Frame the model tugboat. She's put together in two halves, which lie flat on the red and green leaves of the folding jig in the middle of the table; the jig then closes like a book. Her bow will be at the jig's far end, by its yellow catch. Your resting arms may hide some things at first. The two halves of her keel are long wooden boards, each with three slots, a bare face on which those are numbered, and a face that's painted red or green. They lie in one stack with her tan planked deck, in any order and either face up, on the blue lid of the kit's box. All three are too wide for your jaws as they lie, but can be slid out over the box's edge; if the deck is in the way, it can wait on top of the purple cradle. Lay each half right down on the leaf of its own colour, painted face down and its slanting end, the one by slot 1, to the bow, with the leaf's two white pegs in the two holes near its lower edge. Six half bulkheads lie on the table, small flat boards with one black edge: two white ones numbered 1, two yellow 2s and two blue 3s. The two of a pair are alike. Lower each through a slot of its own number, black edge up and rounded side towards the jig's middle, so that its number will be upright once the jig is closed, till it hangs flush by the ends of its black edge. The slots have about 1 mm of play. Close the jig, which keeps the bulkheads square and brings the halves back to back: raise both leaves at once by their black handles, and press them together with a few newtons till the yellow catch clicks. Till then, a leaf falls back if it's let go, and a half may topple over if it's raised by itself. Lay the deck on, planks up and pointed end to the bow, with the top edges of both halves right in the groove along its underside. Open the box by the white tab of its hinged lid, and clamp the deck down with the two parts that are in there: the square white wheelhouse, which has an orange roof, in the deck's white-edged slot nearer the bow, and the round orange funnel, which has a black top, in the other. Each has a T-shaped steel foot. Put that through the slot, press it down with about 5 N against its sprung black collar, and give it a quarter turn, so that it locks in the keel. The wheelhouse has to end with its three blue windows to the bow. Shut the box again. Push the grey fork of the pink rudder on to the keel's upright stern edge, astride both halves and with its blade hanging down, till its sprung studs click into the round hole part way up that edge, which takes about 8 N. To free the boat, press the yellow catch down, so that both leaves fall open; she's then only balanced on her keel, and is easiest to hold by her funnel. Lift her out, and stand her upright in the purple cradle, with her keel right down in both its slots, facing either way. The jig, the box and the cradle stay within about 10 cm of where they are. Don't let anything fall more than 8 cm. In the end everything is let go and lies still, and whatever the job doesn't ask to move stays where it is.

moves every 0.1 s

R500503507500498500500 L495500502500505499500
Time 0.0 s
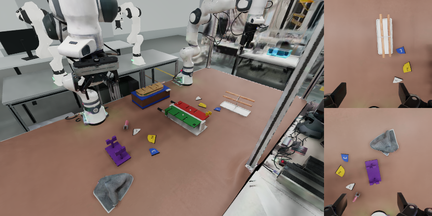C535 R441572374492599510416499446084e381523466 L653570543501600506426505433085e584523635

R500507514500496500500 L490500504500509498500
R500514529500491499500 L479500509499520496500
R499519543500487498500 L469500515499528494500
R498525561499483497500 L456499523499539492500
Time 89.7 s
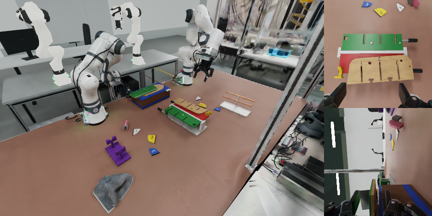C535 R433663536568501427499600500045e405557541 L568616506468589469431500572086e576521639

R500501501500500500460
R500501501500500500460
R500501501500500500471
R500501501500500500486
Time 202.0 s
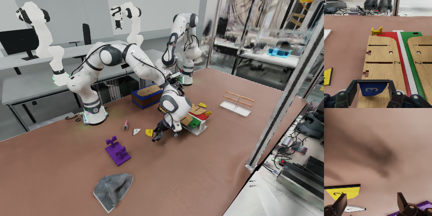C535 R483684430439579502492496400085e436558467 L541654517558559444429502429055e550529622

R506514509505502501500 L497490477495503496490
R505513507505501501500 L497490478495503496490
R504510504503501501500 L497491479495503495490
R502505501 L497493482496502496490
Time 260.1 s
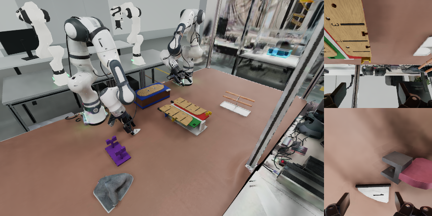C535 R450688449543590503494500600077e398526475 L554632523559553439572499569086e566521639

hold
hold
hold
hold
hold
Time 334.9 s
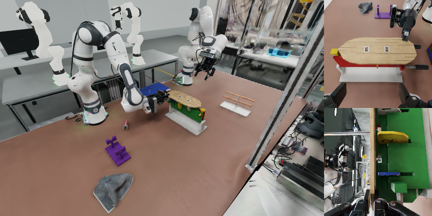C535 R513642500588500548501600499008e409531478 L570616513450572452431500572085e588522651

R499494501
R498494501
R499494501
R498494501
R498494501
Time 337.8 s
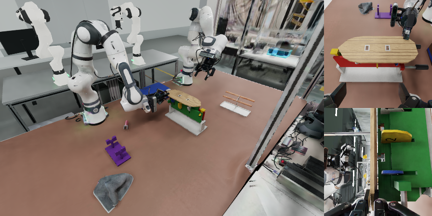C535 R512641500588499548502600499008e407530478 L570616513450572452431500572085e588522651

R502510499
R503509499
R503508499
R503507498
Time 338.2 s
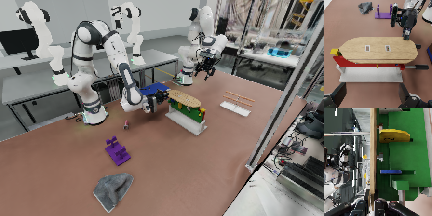C535 R512641500588499548501600499008e408530478 L570616513450572452431500572085e588522651

R503506498
R503506498
R504505498
R504504498
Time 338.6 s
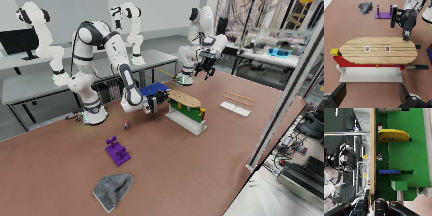C535 R512642500588498548502600499008e409531478 L570616513450572452431500572085e588522651

R503503498
R501503498
R501503498
R501503498
R500503497
R499503497
R498503496
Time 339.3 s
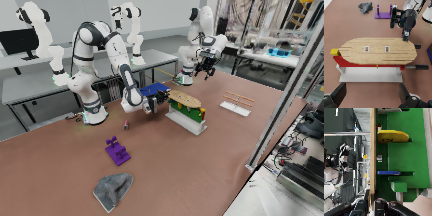C535 R513642500588498548502600500008e410531478 L570616513450572452431500572085e588522651

R497503496
R497503496
R497503497
R497503497
R497503497
R497503497
R497503497
R497503497
R497503497
R498502499500500501522
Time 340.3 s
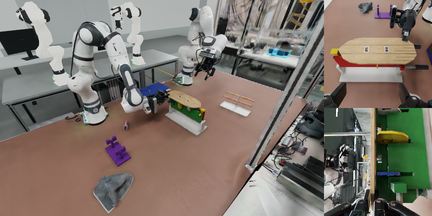C535 R513642500588498547502600500008e410532477 L570616513450572452431500572085e588522651

R499500500500500501522
R499500500500500501522
R499498502500499500511
R499496505
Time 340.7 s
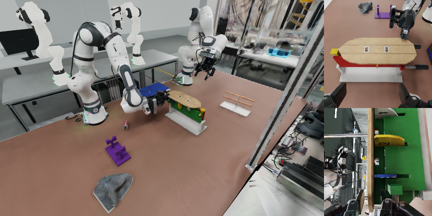C535 R513644498589499546501600500030e411532477 L570616513450572452431500572085e588522651

R499495506
R494494504
R489494501
R484493498
R478493496
R474492496
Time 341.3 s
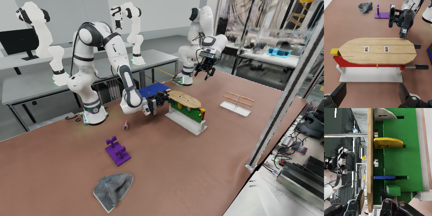C535 R512644496588500547501600499029e411532476 L570616513450572452431500572085e588522651

R470491496
R470489497
R471486499
R476483502500499497500
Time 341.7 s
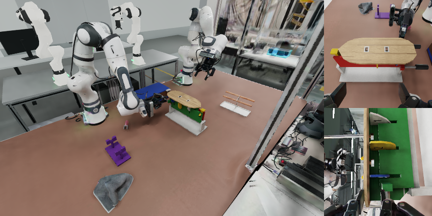C535 R507647493589501546499600500029e410532475 L570616513450572452431500572085e588522651

R481482505500499497500
R484481507500498497500
R486481508500498497500
R487481508500498497500
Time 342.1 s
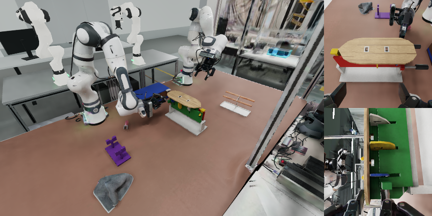C535 R506646492589501547499600500029e409531475 L570616513450572452431500572085e588522651

R487481507500498497500
R488483506500499497500
R492485503
R496489501
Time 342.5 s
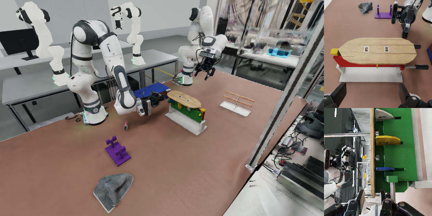C535 R502643494588499548501600500029e406530475 L570616513450572452431500572085e588522651

R499494500
R502499499
R503503499
R503505499
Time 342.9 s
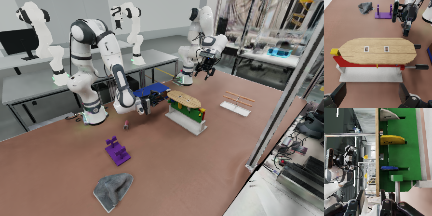C535 R502641494588498547502600500029e404529475 L570616513450572452431500572085e588522651

R503505500
R503505500
R503505500
R503505500
R503505500
R503505500
R503504500
R503503500
R503501500
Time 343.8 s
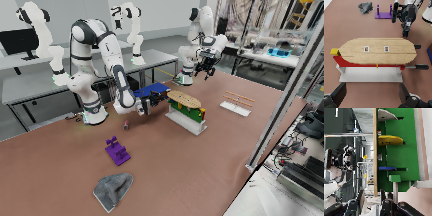C535 R502642494588499547501600500029e405529475 L570616513450572452431500572085e588522651

R502500500
hold
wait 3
R498492500 L496502503500503498500
R497484500 L492505507501506497500
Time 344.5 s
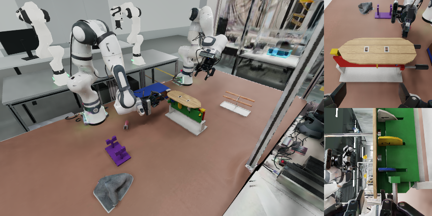C535 R503642494588499547502600500029e405529475 L570616513450572453431500573085e588522651

R495472498 L484511515501513493500
R492460497 L477516521501519489500
R491458497 L468524530500527485500
R488459496 L462530537500532482500
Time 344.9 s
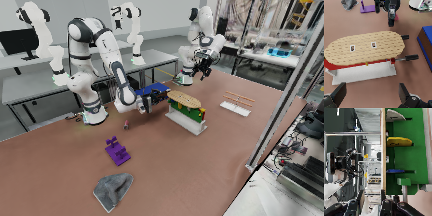C535 R504636493588498548503600499029e400527476 L563619518449578463447505585085e587522651

R486469497 L457535543500537482500
R485480498 L455537546501540482500
R486489499 L455537547501542484500
R488494499 L456538546502543485500
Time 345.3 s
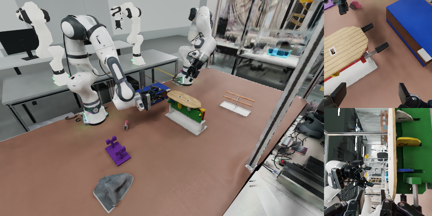C535 R502631493588498548502600499029e392524477 L549628532452586484486511598085e586521650

R491494499 L457540544502544487487
R495493499 L458542543503544488487
R498493499 L459544542504544490488
R500495499 L459544542504545491500
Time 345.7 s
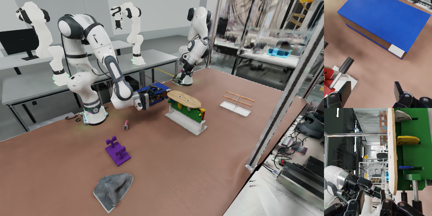C535 R500630493588499547501600500029e389523477 L535637546457590506530508595073e582521645

R501498500 L462542538505543493500
L465539534505541495500
R501502500 L470536527505535496500
R501502500 L475535522504530496500
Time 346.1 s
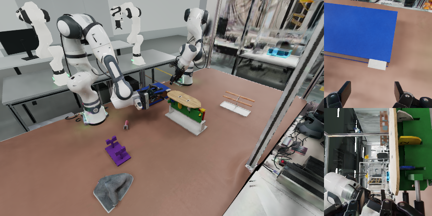C535 R500629493588498547502600500029e388523477 L523647557466591525565504576073e574521638

R501502500 L480538517503520497500
R501502500 L484540515503513497500
R501502500 L488536511502507498500
R501502500 L490532506501503500500
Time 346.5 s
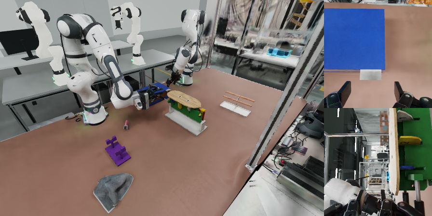C535 R500629493588498547502600500029e388523477 L520655563473591532575499566073e568523633

R501502500 L492523501
R501502500 L494517500
R501502500 L495512499
R501502500 L494510499
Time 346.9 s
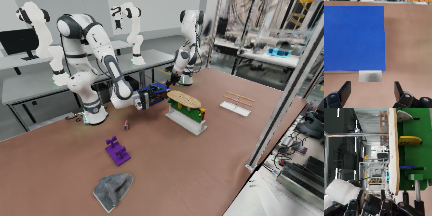C535 R500629493588498547502600500029e388523477 L519658563474591532576498565073e565523631

R501502500 L494509499
R501502500 L494509499
R501502500 L496510500
R501502500 L498509500
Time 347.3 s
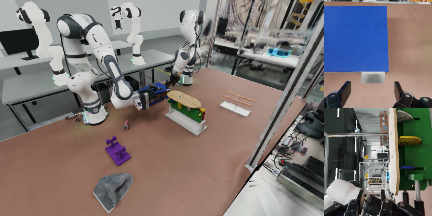C535 R500629493588498547502600500029e388523477 L518659562472591532575500566073e565523630

R501502500 L500506501
R501502500 L501502501
hold
L501497500
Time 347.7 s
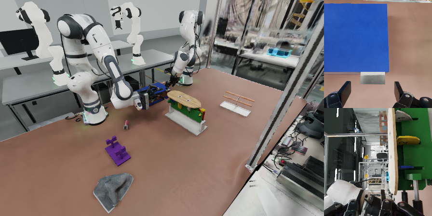C535 R500630493588499547501600500029e389523477 L517661563473591532575499566073e563524629

R502499500 L501497500
R502499500 L501497500
R502499500 L501497500
R502499500 L500497501
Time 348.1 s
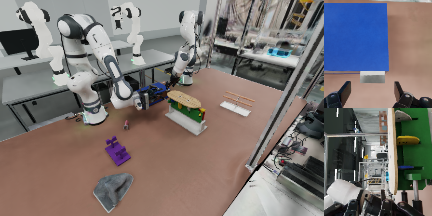C535 R500630493588499547501600500029e389523477 L518661562473591532575499566073e563524629

R502499500 L499497501
L499497501
L499497501
L500497501
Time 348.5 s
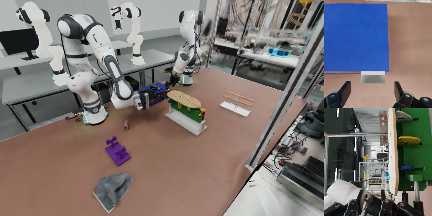C535 R500629493588499547501600500029e389523477 L518661562473591532575500566073e564524629

L500498501
L501499502
L501500502
L501501502
L501501502
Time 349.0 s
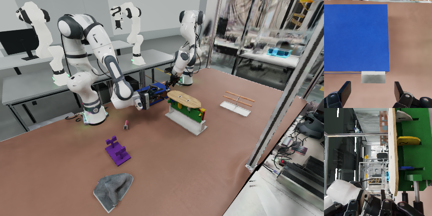C535 R500630493588499547502600500029e389523477 L518660562472591531575500566073e564524630

hold
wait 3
L499505502
L497510503
L495518504
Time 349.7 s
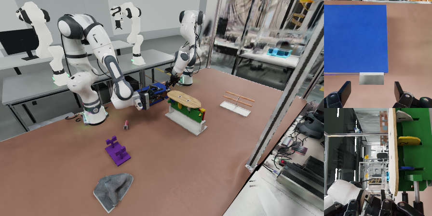C535 R501629493588499547502600500029e389523477 L518661564472590532575500566073e564524629

L492524504
L493526502
L495527500
L497522497
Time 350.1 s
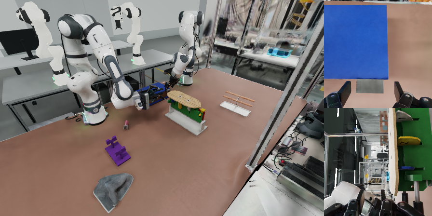C535 R501629493588499547502600500029e389523477 L516665566471590533575500566073e562524628

L498517495
L498512494
L498510493
L498508494
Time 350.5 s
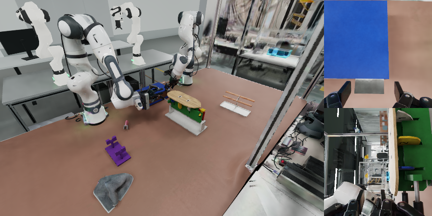C535 R500629493588499548502600500029e389523477 L516667566472590532575500566073e560525627

L498506495
L497503496
L497501497
L498499498
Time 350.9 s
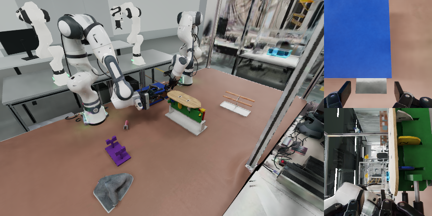C535 R500629493588499548502600500029e389523477 L515669565473591532575500566073e559525626

hold
hold
hold
hold
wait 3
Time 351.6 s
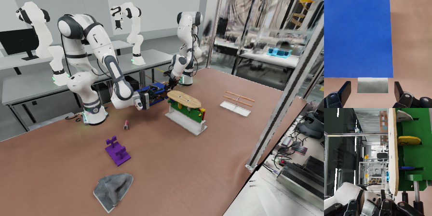C535 R500629493588499548502600500029e389523477 L515669564473591532575500566073e559526626

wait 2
L500499502
L500499502
L500499502
L500499502
L500499502
L500499502
L500499502
L500499501500500500460
L500499501500500500460
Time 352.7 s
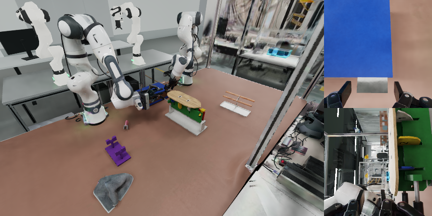C535 R500629493588499548502600500029e389523477 L515669565473591532575500566064e559526626

L500499501500500500460
L500499501500500500460
L501499502500500500460
L501499502500500500460
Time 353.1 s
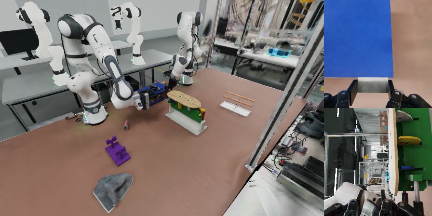C535 R500629493588499548502600500029e389523477 L515669564472591532575500566052e559525626

L501499502500500500460
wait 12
L501494501498500497490
L500488501495500495490
L499475502489500490490
L498465504484500486490
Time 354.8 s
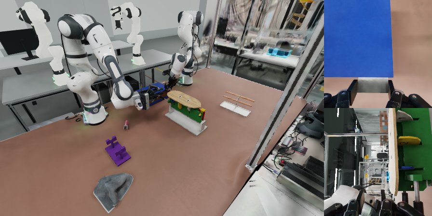C535 R500629493588499548502600500029e389523477 L515666564477594527575499566052e562524630

L496456506480500482490
L494452509478500482490
L491452512477500482490
L489453515477500482490
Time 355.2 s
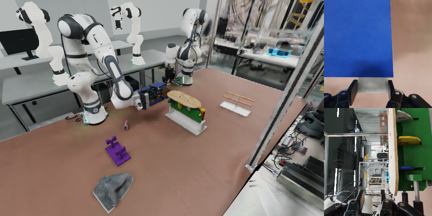C535 R500630493588499548502600500029e389523477 L514652566496600506575499566052e573521643

L486455518477500482490
L484456520478500481490
L481459523478501481490
L480462524478501480490
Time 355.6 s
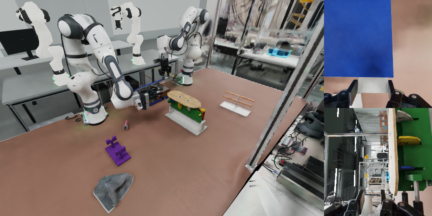C535 R500630493588499548502600500029e389523477 L509639572514598483575501567052e579521653

L478465526478501479490
L476468528478501479490
L475471530478500478490
L473474531478500478490
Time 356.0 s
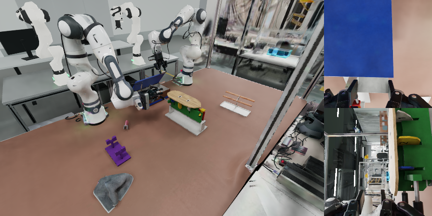C535 R500630493588499548502600500029e389523477 L503629580531587461575503566051e576521658

L471478532478500477490
L468481531478499476490
L465485531479499476490
L463488531479498476490
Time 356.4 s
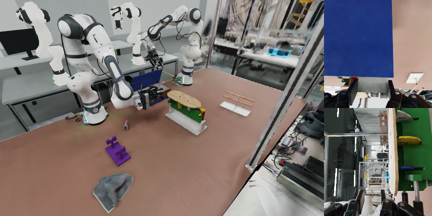C535 R500630493588499548502600500029e389523477 L496622590546568443576503565051e566521656

L464492529480498478490
L465495528482498479490
L469499524485497482490
L471501522487497485490
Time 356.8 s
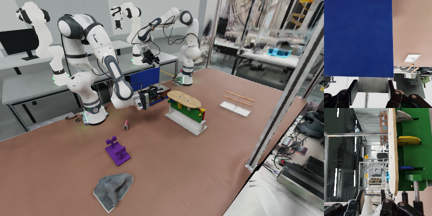C535 R500630493588499548502600500029e389523477 L489620598556547432577502564051e549524649

L472503520489497486490
L473504519489497487490
L473506520490497488490
L472507520490498488490e439536480
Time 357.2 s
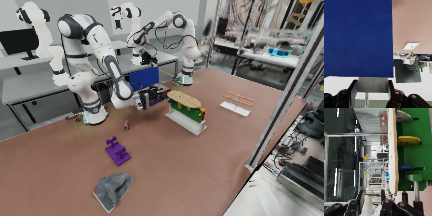C535 R500630493588499548502600500029e389523477 L484620603561532427576502565051e536529645

L474508518491498490490e445536482
L476508516492498491490
L480508511496498494490
L484507507498498496490
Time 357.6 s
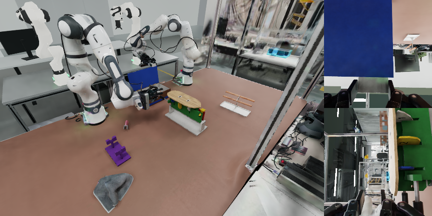C535 R500630493588499548502600500029e389523477 L481620607563521425576501564051e526535643

L486507503500498498490
L488506502501498499490
L488506501501498499490
L488506501501498499490
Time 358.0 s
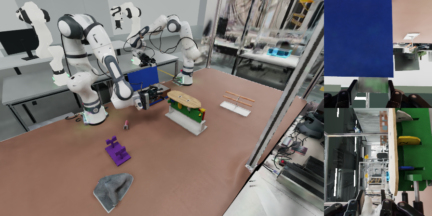C535 R500630493588499548502600500029e389523477 L480620607563520425576501565051e525536642

L489506501
L489506500
L491506499
L493505497
